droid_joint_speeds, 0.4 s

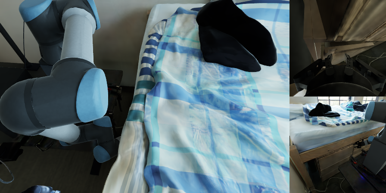R joints -252 -2 107 -156 -40 -48, 401 -175 -378, 60 63 -49, -33 -35 -87, 46. Camera 443 -570 483, -6 61 -79, 100 9 0

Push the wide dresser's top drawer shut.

[0.05, 0.03, 0.01, -0.20, 0.07, 0.21, 0.46]
